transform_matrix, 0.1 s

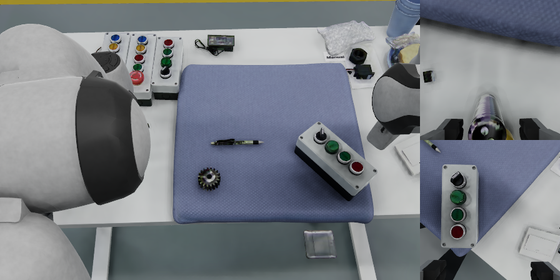R 463 -263 221, 0 0 -100, 63 -78 0, 77. L 527 287 70, -2 -1 -100, -98 -17 2, 50. Camera 37 116 901, 52 -2 -86, -3 -100 0
right matrix: 0.781 0.625 -0.002 0.463 0.625 -0.781 -0.001 -0.263 -0.003 0.000 -1.000 0.221; gripper: 0.077
left matrix: 0.174 -0.985 -0.017 0.527 -0.985 -0.174 -0.012 0.287 0.009 0.018 -1.000 0.070; gripper: 0.050

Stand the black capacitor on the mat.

right matrix: 0.781 0.625 -0.003 0.463 0.625 -0.781 -0.001 -0.263 -0.003 -0.001 -1.000 0.221; gripper: 0.078
left matrix: 0.172 -0.985 -0.003 0.529 -0.985 -0.172 -0.005 0.289 0.005 0.004 -1.000 0.062
